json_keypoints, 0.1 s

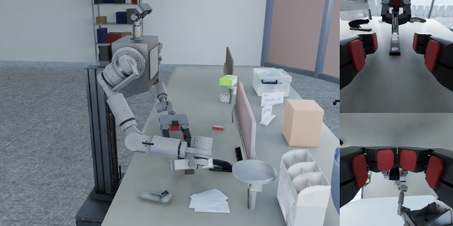R 360 -257 34, -22 84 -50, -97 -25 0, 1. L 307 -38 42, 23 -95 -22, -97 -23 -4, 96. Base. Head -7 49. Camera 493 -1762 868, -13 93 -34, 99 13 0
{"right": {"points": [386.0, -357.1, 93.8, 370.0, -254.0, 33.6, 349.6, -259.3, 33.7]}, "left": {"points": [279.5, 75.2, 68.6, 250.8, -51.7, 39.3, 364.0, -25.0, 44.1]}, "base": [0.0, 0.0, 0.000], "head": [-0.121, 0.861]}

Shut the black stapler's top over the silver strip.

{"right": {"points": [381.4, -352.2, 83.0, 365.3, -249.2, 22.8, 345.9, -254.1, 23.0]}, "left": {"points": [283.1, 62.7, 64.2, 257.6, -63.4, 34.9, 364.2, -38.4, 39.7]}, "base": [0.0, 0.0, 0.001], "head": [-0.121, 0.859]}
